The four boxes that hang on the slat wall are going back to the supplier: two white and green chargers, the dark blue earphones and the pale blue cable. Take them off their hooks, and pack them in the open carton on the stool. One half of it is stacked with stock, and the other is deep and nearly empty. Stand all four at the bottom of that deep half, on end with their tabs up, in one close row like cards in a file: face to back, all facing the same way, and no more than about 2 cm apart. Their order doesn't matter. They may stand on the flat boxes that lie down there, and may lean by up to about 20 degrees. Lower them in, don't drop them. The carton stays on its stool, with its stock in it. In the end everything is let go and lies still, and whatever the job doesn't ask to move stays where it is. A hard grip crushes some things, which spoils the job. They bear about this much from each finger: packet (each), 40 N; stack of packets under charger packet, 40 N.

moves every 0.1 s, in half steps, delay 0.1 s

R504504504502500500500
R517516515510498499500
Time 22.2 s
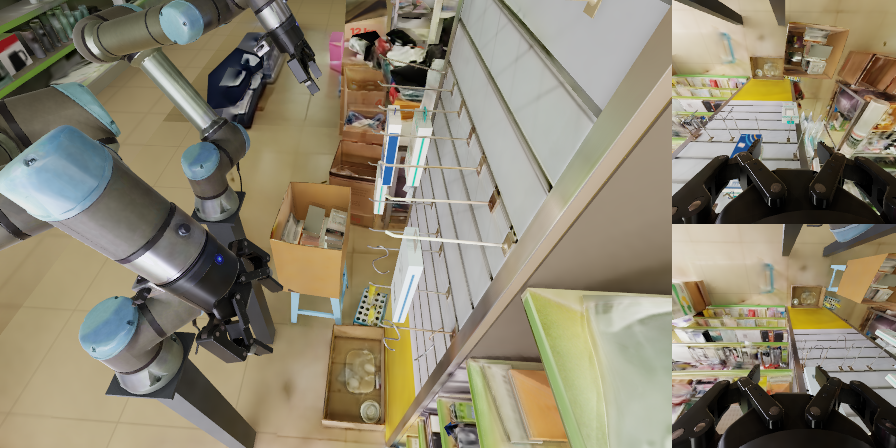C548 R477614309547588499508497600087 L488609476551586496507501600088

R538532536522494499500
R557550557534492498500
R570566580546490500500
R578578604556492503500
R579584628564490507500
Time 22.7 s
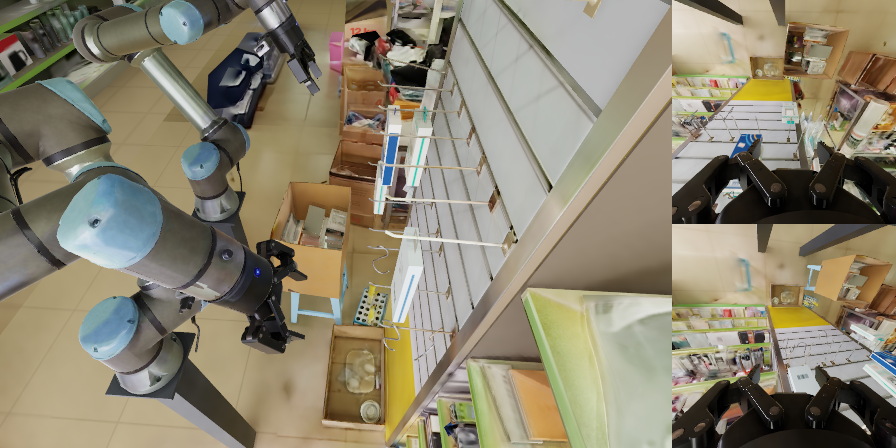C548 R490626323547584526502470595087 L488609476551586496507501600088

R576586648571492512500
R567586667577492518500
R556586681583494526500
R540584692586496534500
R524580695588498541500
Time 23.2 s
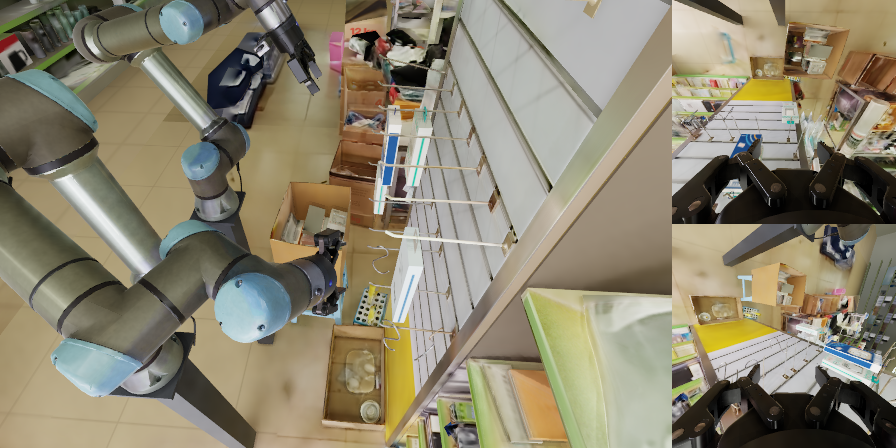C548 R504645361533559574507421560087 L488609476551586496507501600088

R506574692585500550500
R492570685583502558500
R481570673577504564500
R470572660574506570500
R462574644566506573500
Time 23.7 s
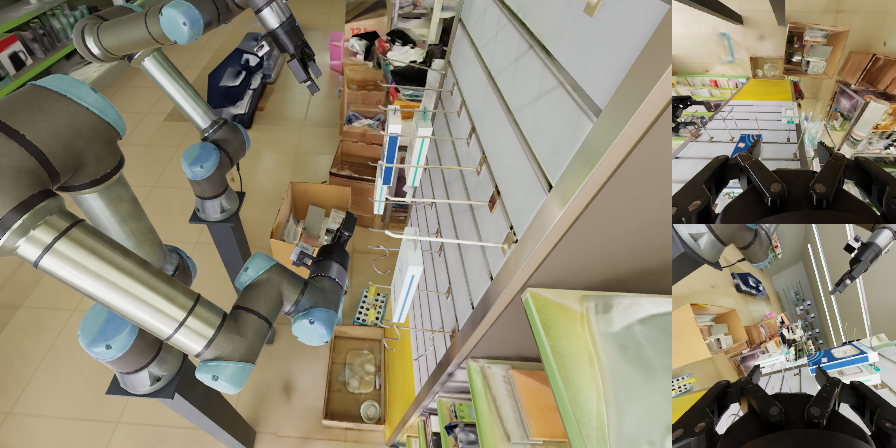C548 R502662403519513597548412502087 L488609476551586496507501600088

R455578627560508575500
R452582609552508573500
R449586591546510572500
R446584575540508568500
R447584561533510564500
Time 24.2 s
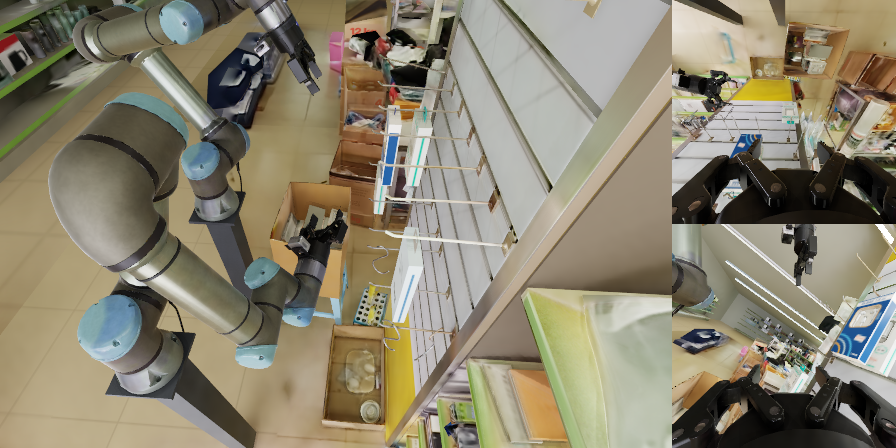C548 R492678425525486596583453471087 L488609476551586496507501600088

R448578547525508557500
R454572534519508547500
R459560524514506539500
R469546516512506529500
R480526509507504518500
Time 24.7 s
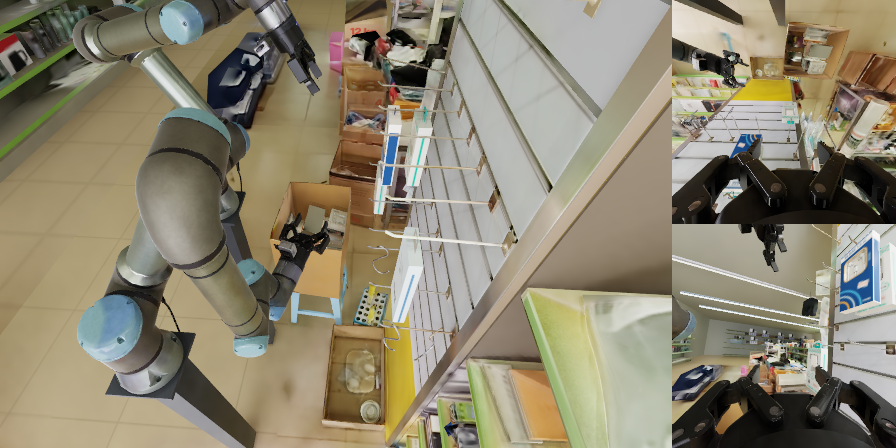C548 R482694435538482591592494461087 L488609476551586496507501600088

R492512502502502508500
hold
hold
hold
hold
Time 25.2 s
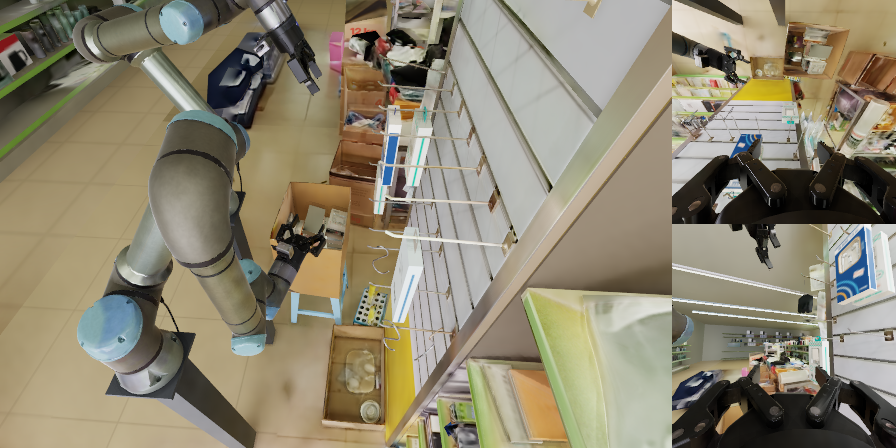C548 R480696435540483590591500459087 L488609476551586496507501600088

R512502503
R541506510504500498500
R583514522508502496500
R618524534512502493500
R645530548514502491500
R655536558516500491500
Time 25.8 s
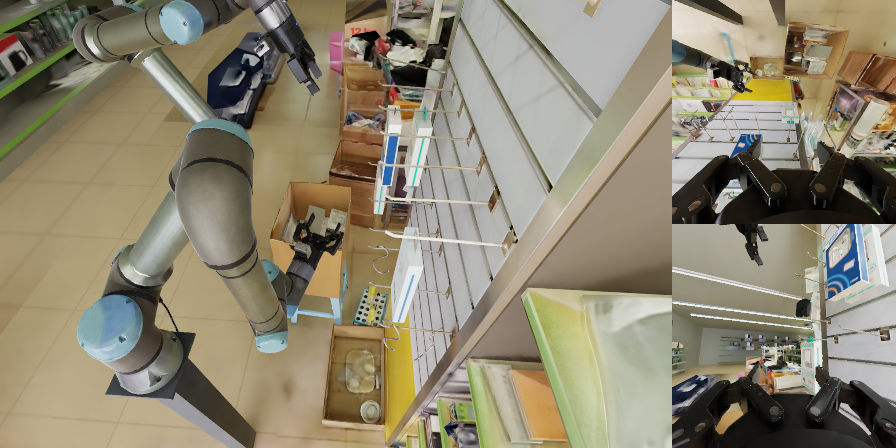C548 R499700441540476588591499458087 L488609476551586496507501600088

R656540566520500491500
R644544571520500493500
R628544573522500493500
R606540571520498493500
R581536560518498495500
